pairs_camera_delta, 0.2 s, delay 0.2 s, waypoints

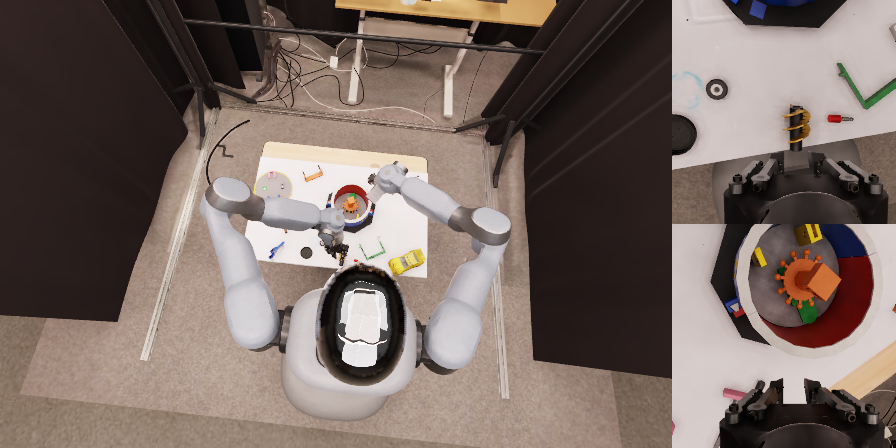R 157 -162 1400, -9 -5 99, -76 -64 -10, 22. L 14 140 1353, 11 50 86, 97 14 -21, 26. Camera 1400, 1 -31 -95

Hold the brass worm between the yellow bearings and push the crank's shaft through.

R: position x=+7 y=+1 z=+2 rotation rx=-0.8 ry=+1.5 rz=+13.3 grip=-1 | L: position x=+4 y=+3 z=+3 rotation rx=-0.2 ry=-0.1 rz=-0.2 grip=+1
